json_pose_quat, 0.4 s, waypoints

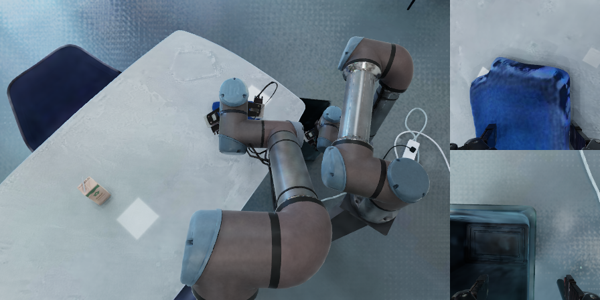R 270 -651 272, 4 -7 -100, -50 86 -8, 87. L 526 -275 760, 12 -24 -96, -44 86 -27, 88. Camera 236 194 1740, 24 -33 -91, -81 -58 0
{"right": {"position": [0.270, -0.651, 0.272], "rotation": [0.010, -0.261, 0.964, -0.038], "gripper": 0.087}, "left": {"position": [0.526, -0.275, 0.760], "rotation": [0.031, -0.234, 0.963, -0.132], "gripper": 0.088}}

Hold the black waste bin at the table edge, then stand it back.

{"right": {"position": [0.269, -0.650, 0.264], "rotation": [0.010, -0.261, 0.965, -0.036]}, "left": {"position": [0.526, -0.274, 0.757]}}
